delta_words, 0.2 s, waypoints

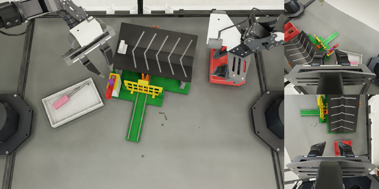R 203 596 274, -33 94 7, 20 0 98, 49. L -107 612 267, 44 71 -55, -78 0 -62, 31. Camera 780, 0 95 30, 100 0 0

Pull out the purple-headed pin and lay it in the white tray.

R right 0 tipaway 0 open 1 L left 2 down 11 tipnear 1 open 1
